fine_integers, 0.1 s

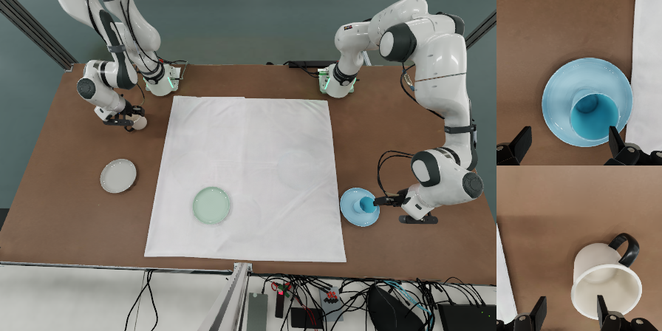R 259 -577 119, -29 -4 -96, 2 -100 4, 60. L 700 610 140, 0 -13 -99, 2 -99 13, 88. Camera 861 54 1068, -33 -3 -94, -3 100 -2
25923,-57672,11932,30704,262,-4489,5960,69990,60992,13989,30113,258,16,8789

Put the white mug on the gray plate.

24298,-58276,7954,30703,245,-4638,4397,69975,60989,13985,30111,259,18,8873
